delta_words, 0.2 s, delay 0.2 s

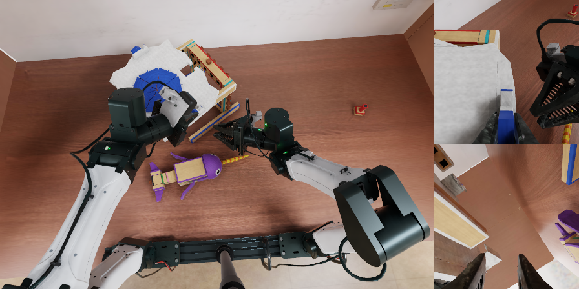R 1 637 261, -92 26 29, 6 83 -55, 23. L -64 543 271, 66 49 57, 65 1 -76, 9. Camera 786, 0 95 32, 100 0 0

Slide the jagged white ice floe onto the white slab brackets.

R right 0 open 1 L right 7 down 21 away 15 tipnear 1 ccw 2 close 9
